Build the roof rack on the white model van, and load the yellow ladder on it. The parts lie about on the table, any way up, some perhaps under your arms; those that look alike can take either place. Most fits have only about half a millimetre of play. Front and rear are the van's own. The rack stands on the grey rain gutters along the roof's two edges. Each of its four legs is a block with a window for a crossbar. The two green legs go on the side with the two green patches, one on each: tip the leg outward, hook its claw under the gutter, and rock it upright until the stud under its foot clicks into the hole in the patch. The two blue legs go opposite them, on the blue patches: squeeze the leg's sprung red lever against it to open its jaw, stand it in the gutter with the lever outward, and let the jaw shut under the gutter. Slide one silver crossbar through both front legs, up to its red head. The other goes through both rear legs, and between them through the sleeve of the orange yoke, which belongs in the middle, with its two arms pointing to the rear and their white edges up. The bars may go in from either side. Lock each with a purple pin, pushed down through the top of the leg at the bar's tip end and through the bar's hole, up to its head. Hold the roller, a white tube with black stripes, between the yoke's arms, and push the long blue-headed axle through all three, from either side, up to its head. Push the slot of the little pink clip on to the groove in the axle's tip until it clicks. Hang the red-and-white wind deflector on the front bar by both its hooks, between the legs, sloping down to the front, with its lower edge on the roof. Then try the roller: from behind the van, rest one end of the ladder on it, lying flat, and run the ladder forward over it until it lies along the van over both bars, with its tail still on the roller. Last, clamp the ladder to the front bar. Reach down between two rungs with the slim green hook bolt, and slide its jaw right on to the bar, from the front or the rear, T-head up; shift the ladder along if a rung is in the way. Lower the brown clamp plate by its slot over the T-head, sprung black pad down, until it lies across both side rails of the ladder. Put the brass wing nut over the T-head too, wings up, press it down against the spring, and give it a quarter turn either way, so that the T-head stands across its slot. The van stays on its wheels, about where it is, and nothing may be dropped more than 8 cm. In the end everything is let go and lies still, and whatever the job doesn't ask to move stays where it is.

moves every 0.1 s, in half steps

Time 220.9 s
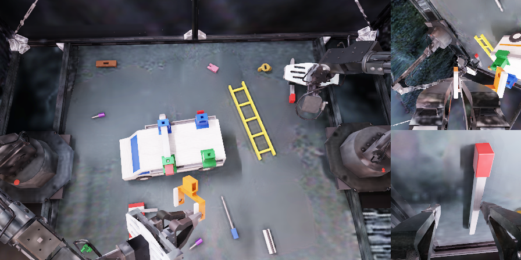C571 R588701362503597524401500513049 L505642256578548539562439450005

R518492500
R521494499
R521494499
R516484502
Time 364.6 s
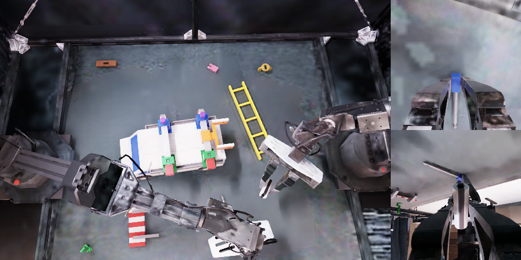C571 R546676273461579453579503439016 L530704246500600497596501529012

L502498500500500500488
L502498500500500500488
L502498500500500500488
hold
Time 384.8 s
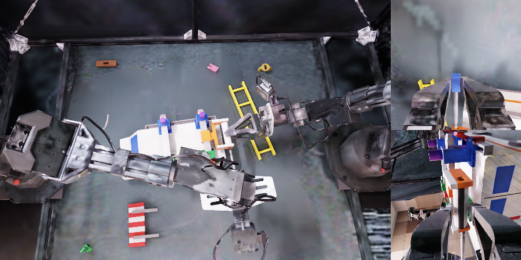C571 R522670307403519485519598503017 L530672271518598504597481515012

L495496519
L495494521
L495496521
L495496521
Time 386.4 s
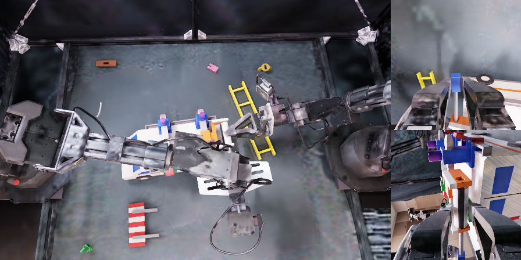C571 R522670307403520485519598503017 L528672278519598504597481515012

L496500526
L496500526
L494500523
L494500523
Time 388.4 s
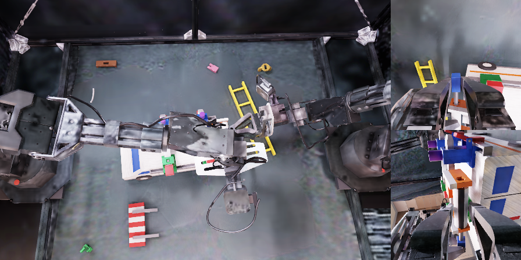C571 R522670307403519485519598503017 L527672288519598503597481515012

L493502527
L495500530
L493502527
L493502527
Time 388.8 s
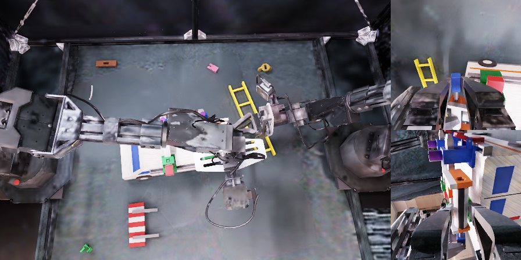C571 R522670307403519485519598503017 L526672290519598503597481515012

L493502529
L494502532
L494502533
L495502538
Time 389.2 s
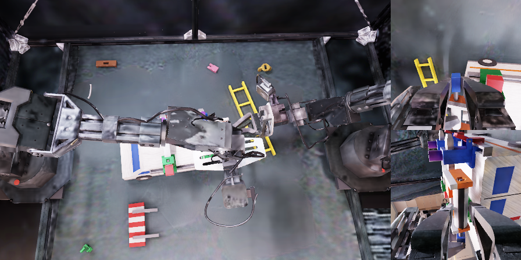C571 R522670307403519485519598503017 L526672290519598503597481514012

L492502539
L492502539
L495504538
L495502538
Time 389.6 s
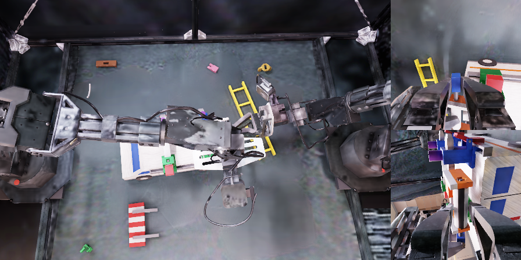C571 R522670307403519486519598503017 L526671290519598502597481514012

L494504540
L495502538
L500500500500500500490
L500500500
L501500504
L501500504
R500500498500500500514 L499502504
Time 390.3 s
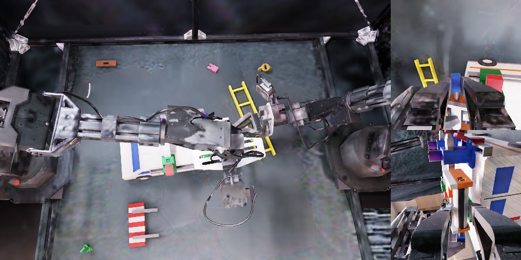C571 R522670307403519485519598503019 L526671290519598502597481514012

R500502500500500500505 L499502504
L499502506
R501502506 L499502504
R499502506 L501500504
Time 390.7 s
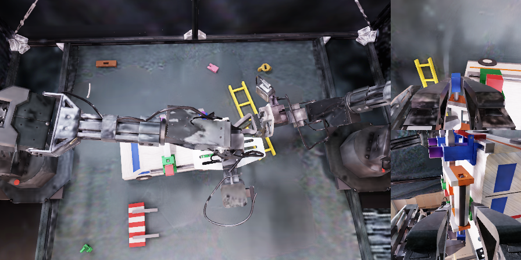C571 R522670306403519484519598503022 L526671290519598502597481514012

R501502504 L501500504
R501502504 L499502504
R499502504
R499502504
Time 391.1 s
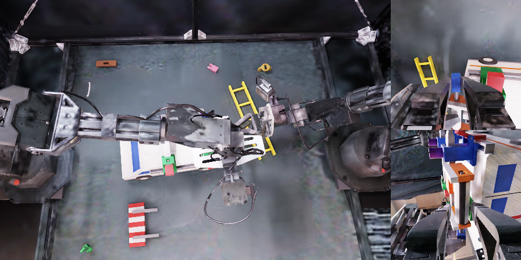C571 R522670306403519485519598503022 L526671291519598502597481514012

R501502504 L499500496
L499500494
L499500494
L499500496
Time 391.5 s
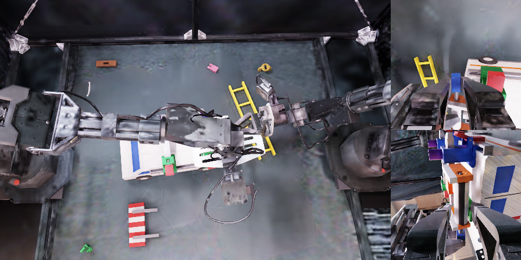C571 R522670307403519485519598503022 L526672292519598502597481514012

L501498494
L499500494
L499500496
L499500496
L501498494
L501498496
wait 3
R500500498500500500495
R500500498500500500495
R498500500500500500495
R500500498500500500495
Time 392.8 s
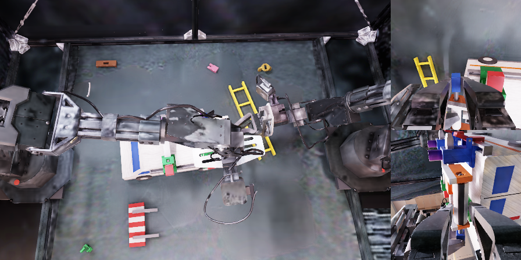C571 R522670307403519485519598503017 L526672291519598503597481514012

R500498498500500500495
R500500498500500500495
R500500498500500500495
R500500498500500500509
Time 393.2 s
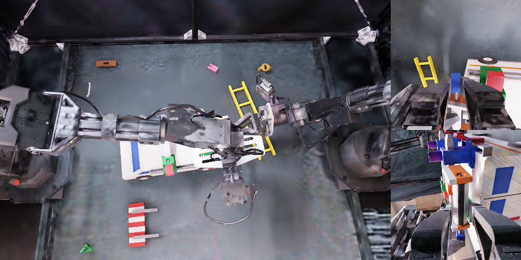C571 R522670307403519486519598503017 L526672291519598503597481514012

hold
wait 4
L500502502502498500490
L499504504501496502490
L499502506
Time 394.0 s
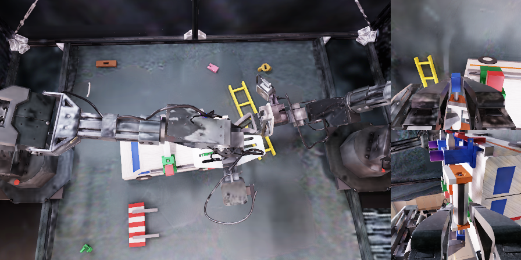C571 R522670307403519486519598503017 L526671291519598503597481514012

L498504510
L497506514
L496506516
L495506519
L496506524
L495506528
L494506532
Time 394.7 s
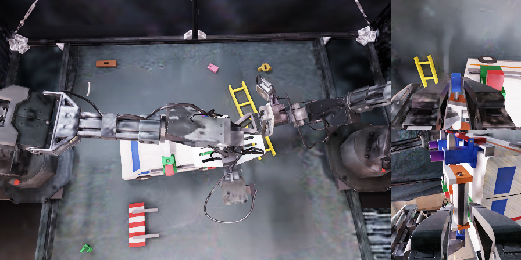C571 R522670307403519486519598503017 L526671292519598502597481514012

L494506532
L493506529
L494504523
L496504517
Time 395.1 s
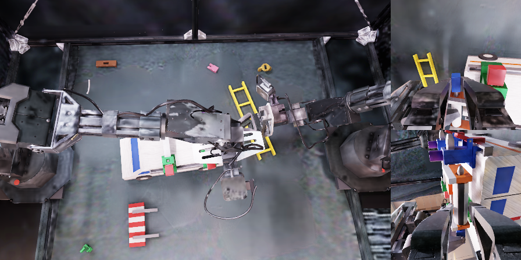C571 R522670307403519486519598503017 L526671294518598502597481515012

L496504517
L496504517
L496502516
L497502505
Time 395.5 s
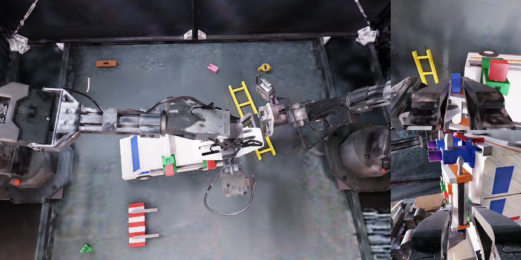C571 R522670307403520486519598503017 L525672296518598503597482515012

hold
hold
hold
R500498500500500500514 L498500500
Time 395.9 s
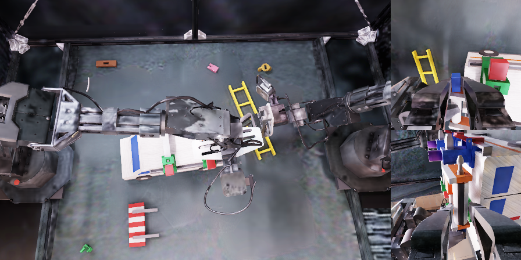C571 R522670307403520485519598503020 L525672296518598503597481515012

L499500504
R508498502500500500496 L500502502500500500514
R516496504500500502491 L500502502500500500510
R535490509500500502495 L498494501500500500507
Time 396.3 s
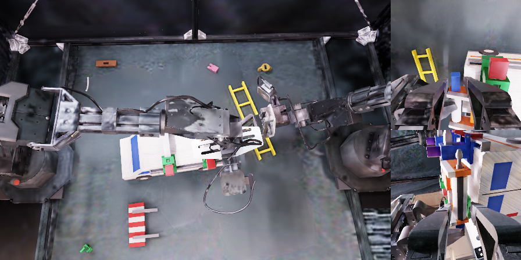C571 R524670306403520484519598503021 L525672297518598504597481516022

R548486514 L498490500
R550486516 L497488497
R533490510 L501490496
R515494506 L501480496
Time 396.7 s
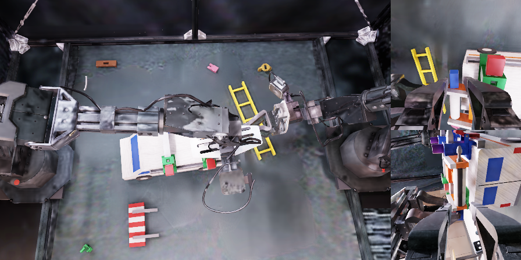C571 R531669308403519485519598504021 L524671297517598504597482516022

R503496503 L499472496
L501466496
R501498504 L501468494
L503474497
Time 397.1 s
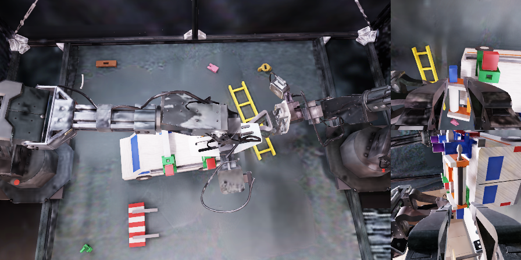C571 R531668308403519484519598504021 L523667297517598504597483516022

R499498504 L503478495
R499498504 L505480495
L505478495
L503478495
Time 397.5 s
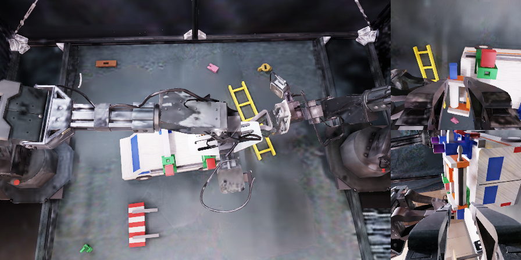C571 R531668308403519485519598503021 L523665297517598504597483516022

L503482495
L505486495
L507490496
L506492493
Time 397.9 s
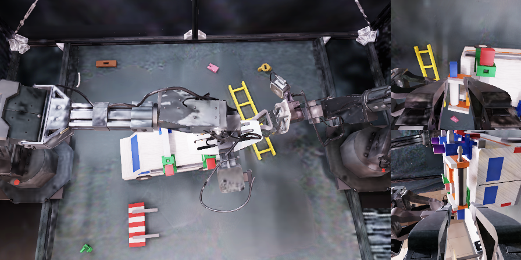C571 R531668308403519485519598503021 L523664297517598504597482516022

L506492493
L506492493
L505494495
L503498495
L501500496
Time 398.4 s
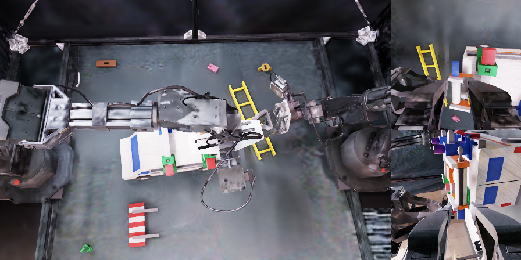C571 R531668308403519485519598503021 L523662297518598504597481516022

hold
L501502496
L501502496
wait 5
L492474500500500498500
L485448501501500496500
L455420499499500487500
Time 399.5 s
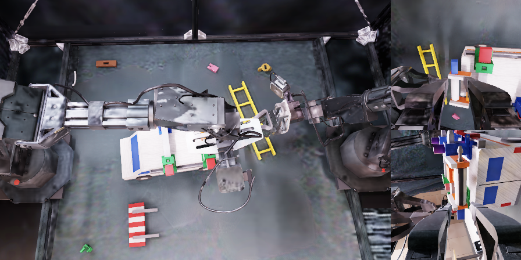C571 R531668308403519485519598503021 L522658296519598503597480516022

L428406501501500480500
L407412500499500477500
L399422502499500477500
L397428501499500477500
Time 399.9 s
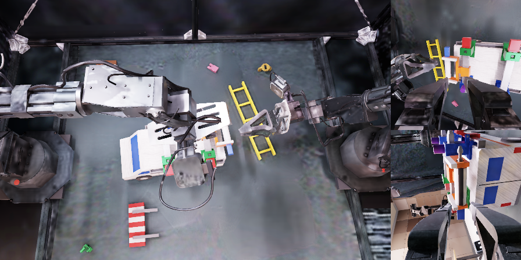C571 R531668308403519485519598503021 L506640296535594503593465515022

L397432501501500480500
L397438501501500480500
L399440500501500480500
L401440502501498480500
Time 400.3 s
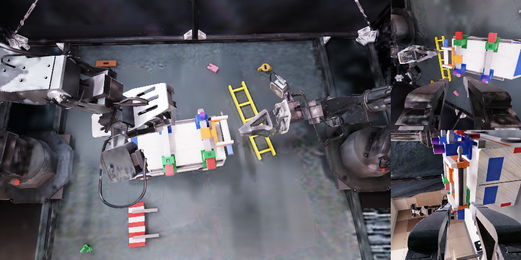C571 R531668308403519485519598503021 L488624296550587503586451515022

L401444500500498482500
L403446501500498484500
L405446501500498484500
L407448502499498485500
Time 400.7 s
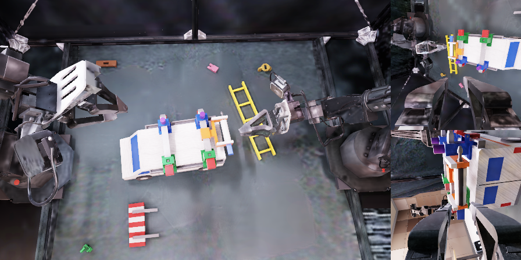C571 R531668308403519485519598503021 L469608296563578503577437515022

L409448500498498485500
L411450501499498485500
L413450501499498485500
L454478501499498494500
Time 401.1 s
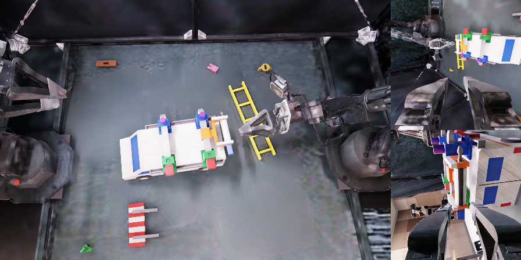C571 R531668308403519485519598503021 L451596296573568503567427514022

L491498502
L516514502498498508500
L522518501498498508500
L524518502498498508500
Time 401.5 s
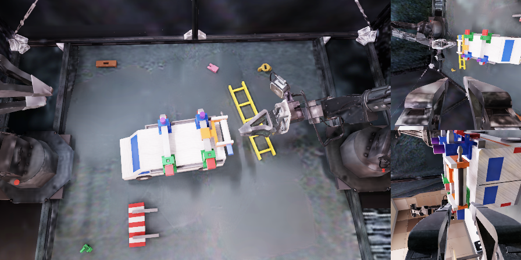C571 R531668308403519485519598503021 L449594296574567502566426514022

L524520504500498508500
L519514505499498506500
L512512503
L506506501
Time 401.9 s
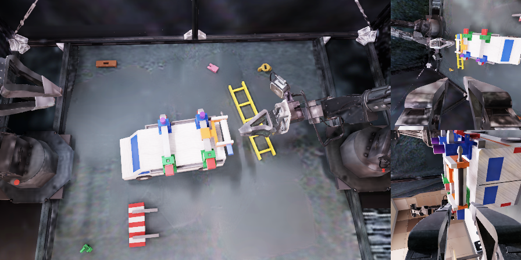C571 R531668308403519485519598503021 L451596296573569502568428516022

L502504499
hold
hold
R496472507504502501516
R490446514508504502516
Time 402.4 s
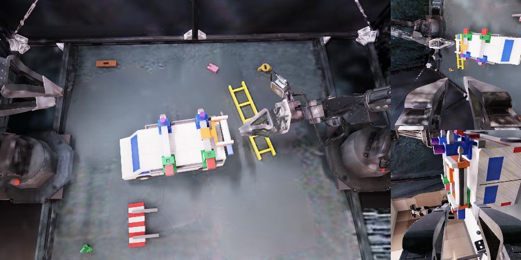C571 R531668308403520485520598503027 L451596296573569502568428516022

R476430539523510506509
R462426561535514509500
R459438574537518507500
R459448574538518505500
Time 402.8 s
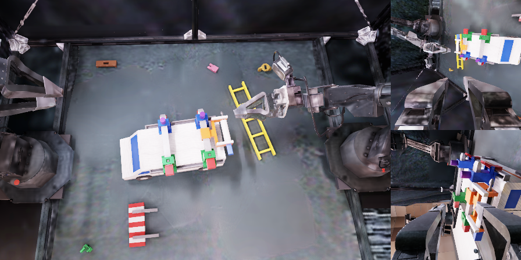C571 R526657318402519497518596520036 L451596296572569502568428516022

R469460560530516505500
R469460560528516503500
R466460570529518499500
R471466561525514498500
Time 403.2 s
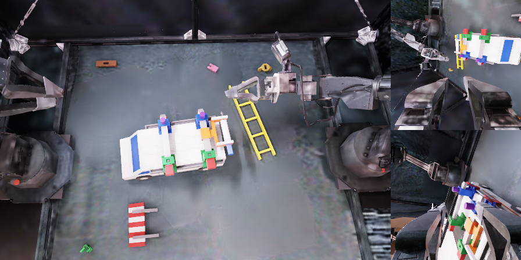C571 R522653327402519508521592533036 L451596296572569502568428516022

R474470566526516496500
R472468573528518495500
R474470564524516494500
R475472566523516491500
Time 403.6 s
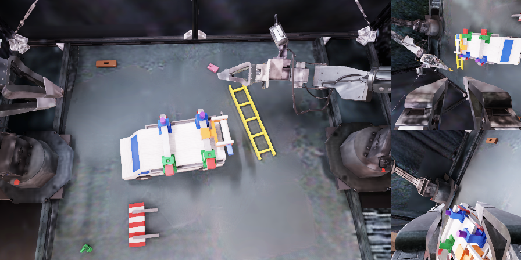C571 R518649339405522522530584545036 L451596296572569502568428516022

R475474576526518488500
R478476565523514491500
R479478567522514487500
R481480576525516481500
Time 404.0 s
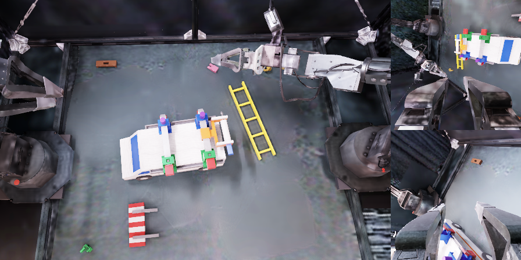C571 R515648351410527533542574553036 L451596296572569502568428516022

R485482560520514486500
R487488563517514482500
R487490571520514476500
R491500580520514468500
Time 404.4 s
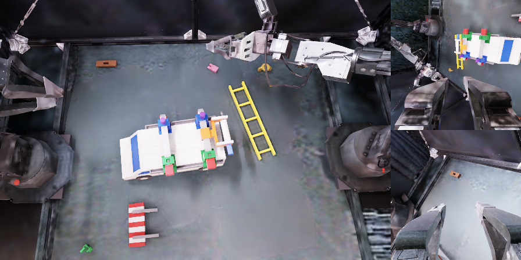C571 R513650362418537544557559557036 L451596296572569502568428516022

R493506577517512465500
R495512569515508463500
R499518564514506460500
R501522554508502461500
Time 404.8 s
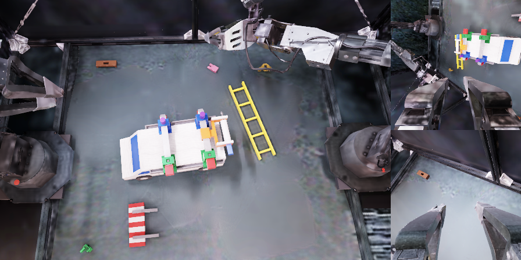C571 R514656374432552551572537559036 L451596296572569502568428516022

R505524547504498460500
R506528534499496461500
R505528528497494462500
R510534519495490464500
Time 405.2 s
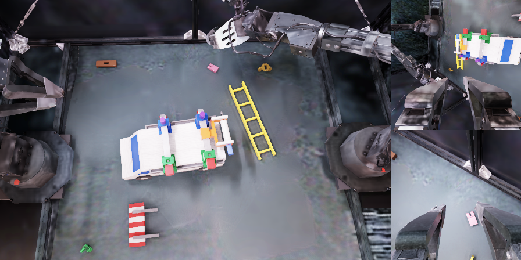C571 R516666379447570548577516562036 L451596296572569502568428516022

R511532513494488466500
R511532505492486467500
R510530500490482467500
R512530495485480468500
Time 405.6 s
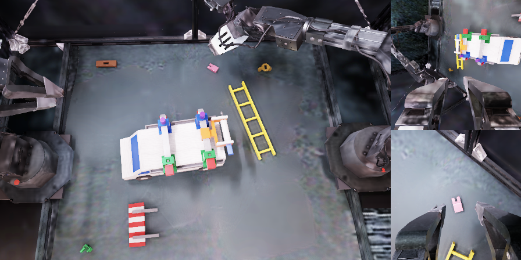C571 R519676379461584537572502570036 L451596296572569502568428516022

R513530491484480471500
R514528487482478473500
R512526484481476475500
R505508489489486487500
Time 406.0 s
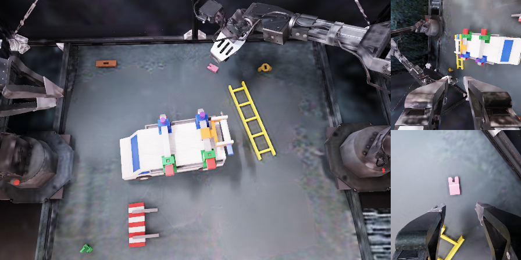C571 R523684376473594523562498579036 L451596296572569502568428516022

R499506496493492494500
R494506501496494499500
R493508502498496500500
R493504502500496500500
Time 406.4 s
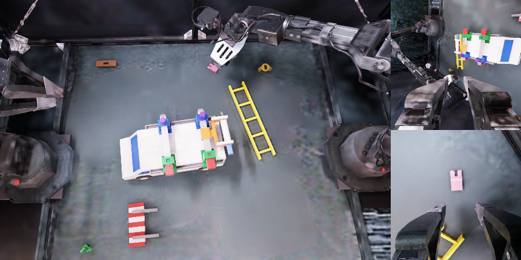C571 R524689374478596517558500581036 L451596296572569502568428516022

R493500504
R491496502500496502500
R491496504
R493496502500498502500
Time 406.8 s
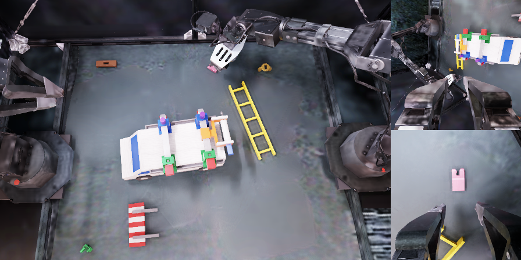C571 R524693373479597514556500583036 L451596296572569502568428516022

R492494506501498502500
R493490504
R490484506
R492480508
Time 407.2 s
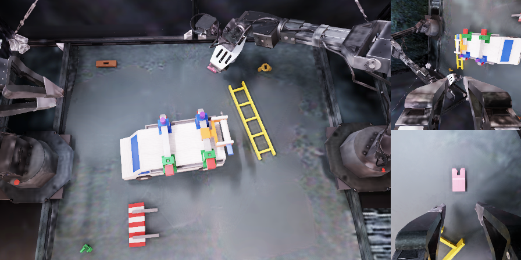C571 R524695373480597513556500583036 L451596296572569502568428516022

R492480508
R492480506
R492480506
R492480506
R493482504
R495484503
R498486501
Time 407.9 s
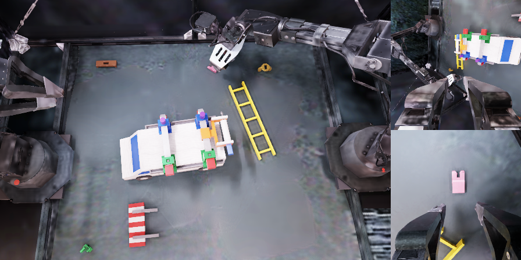C571 R523694374479597514556500583036 L451596296572569502568428516022

R498492501
R498496501
hold
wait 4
R498518501
